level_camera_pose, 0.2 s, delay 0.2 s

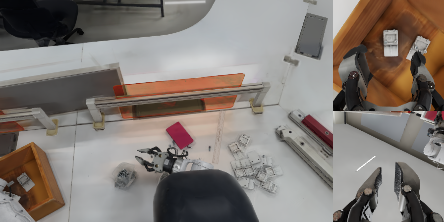R -126 951 356, -93 8 37, -33 29 -90, 19. L -730 1075 243, -51 84 18, 33 0 94, 63. Camera 1257, -2 87 50, 100 2 0
R468738339407508537467529410019 L317769311449584518533500594063

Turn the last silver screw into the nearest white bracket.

done
